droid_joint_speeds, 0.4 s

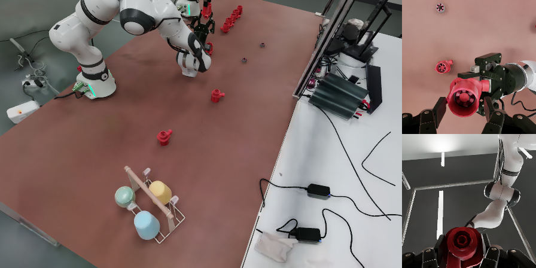R joints 3 51 33 -119 109 76 7, 359 11 310, -9 74 67, -99 -13 0, 56. L joints -47 13 -12 -92 3 104 -64, 360 7 366, 1 1 -100, 12 -99 -1, 54. Camera 853 -1126 859, -22 56 -80, 89 44 6

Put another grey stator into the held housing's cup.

[0.00, 0.00, 0.00, 0.00, 0.00, -0.01, 0.00, 0.80, 0.00, -0.01, 0.00, -0.02, -0.01, 0.03, 0.01, 0.23]
